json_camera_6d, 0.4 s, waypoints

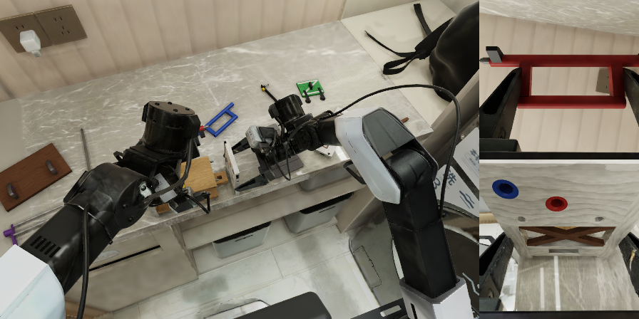R -11 25 729, -88 43 19, -29 -82 49, 90. L -132 -35 576, -15 -33 93, -94 34 -3, 87. Camera 675, 0 -52 -85
{"right": {"position": [-0.011, 0.025, 0.729], "rotation": [-0.365, -0.381, -0.849, -0.292, -0.819, 0.493], "gripper": 0.090}, "left": {"position": [-0.132, -0.035, 0.576], "rotation": [0.311, 0.878, 0.363, -0.939, 0.343, -0.025], "gripper": 0.087}}

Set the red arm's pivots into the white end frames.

{"right": {"position": [-0.011, 0.025, 0.729], "rotation": [-0.365, -0.381, -0.850, -0.292, -0.819, 0.493], "gripper": 0.049}, "left": {"position": [-0.114, 0.005, 0.607], "rotation": [0.199, 0.942, 0.269, -0.962, 0.240, -0.130], "gripper": 0.045}}
